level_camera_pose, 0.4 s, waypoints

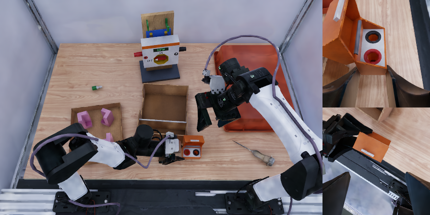R 153 740 375, -44 89 8, 85 39 36, 86. L 65 885 330, 95 30 4, 0 13 -99, 38. Camera 947, -1 86 51, 100 1 0
R538685344456589508585539536086 L516721332595530504500513401038

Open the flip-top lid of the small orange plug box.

R538685344456589508585539536087 L517724330598520499498502400000
